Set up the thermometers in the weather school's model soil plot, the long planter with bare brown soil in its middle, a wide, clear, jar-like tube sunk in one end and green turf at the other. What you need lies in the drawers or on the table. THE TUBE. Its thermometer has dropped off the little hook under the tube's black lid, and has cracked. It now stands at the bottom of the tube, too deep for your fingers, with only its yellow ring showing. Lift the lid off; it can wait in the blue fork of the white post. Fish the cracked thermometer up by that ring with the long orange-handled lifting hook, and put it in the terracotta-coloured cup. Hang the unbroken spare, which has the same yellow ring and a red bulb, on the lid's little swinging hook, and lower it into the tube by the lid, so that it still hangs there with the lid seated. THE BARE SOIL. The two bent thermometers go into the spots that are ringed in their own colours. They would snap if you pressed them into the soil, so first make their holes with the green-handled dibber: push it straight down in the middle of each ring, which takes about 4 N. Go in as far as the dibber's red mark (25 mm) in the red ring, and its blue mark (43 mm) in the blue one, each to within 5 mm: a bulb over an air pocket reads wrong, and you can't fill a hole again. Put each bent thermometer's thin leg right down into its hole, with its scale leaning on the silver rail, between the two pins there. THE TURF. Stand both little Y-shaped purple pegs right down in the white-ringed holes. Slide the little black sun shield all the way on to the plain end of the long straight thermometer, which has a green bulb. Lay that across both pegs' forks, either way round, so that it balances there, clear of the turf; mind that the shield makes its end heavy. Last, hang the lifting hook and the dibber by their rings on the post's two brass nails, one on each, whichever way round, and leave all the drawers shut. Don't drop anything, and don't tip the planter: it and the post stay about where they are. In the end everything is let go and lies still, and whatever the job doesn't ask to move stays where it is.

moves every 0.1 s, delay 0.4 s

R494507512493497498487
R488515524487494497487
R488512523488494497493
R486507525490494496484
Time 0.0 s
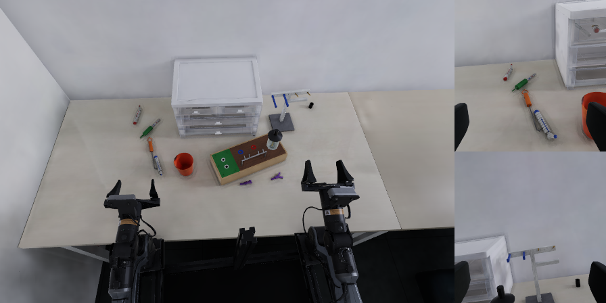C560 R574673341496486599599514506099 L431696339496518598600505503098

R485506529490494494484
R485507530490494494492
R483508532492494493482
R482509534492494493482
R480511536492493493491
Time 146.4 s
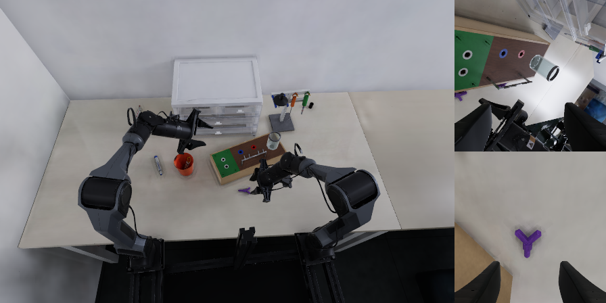C560 R529731349449586499504502400048 L486687382576559525536428560060

R504504501
R504504501
R504504501
R504504501
R504504501
R503503501
R502502501
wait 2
R498508501
R496515501501501500500
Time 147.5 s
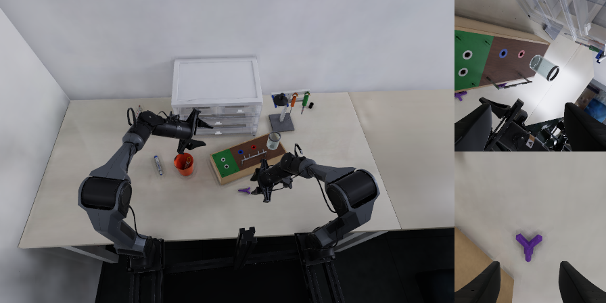C560 R530732349450586500503502400048 L486687382576559525536428560060

R496514501
R495513500
R494512500
R495509499
R495508499
R495508499
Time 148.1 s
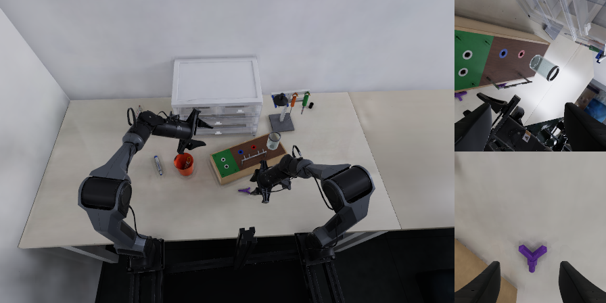C560 R530736350450587502501503400048 L486687382576559525536428560060

R496508499
R496508499
R496508499
R496508499
R497505499
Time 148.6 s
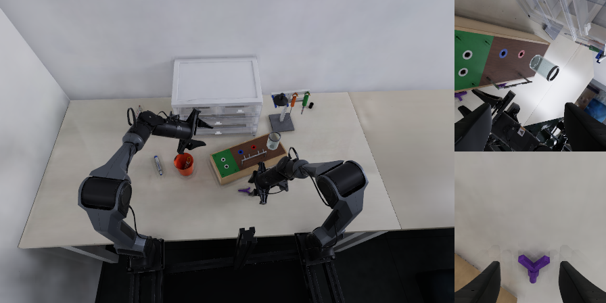C560 R528740350450587502501503400048 L486687382576559525536428560060

R498502499
R498501498
R499501498
R499502498
R499501498
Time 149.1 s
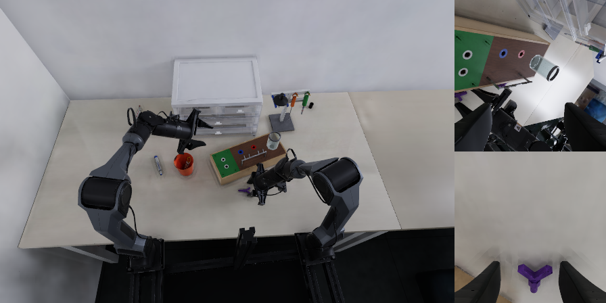C560 R527743350450586503501503400048 L486687382576559525536428560060

R499501498
R499502498
R499501498
R499501498
R499501498
R499501498
R499501498
R498502496
R497503495
R497503495
R499502496
R501503496
R501503497
R501502497
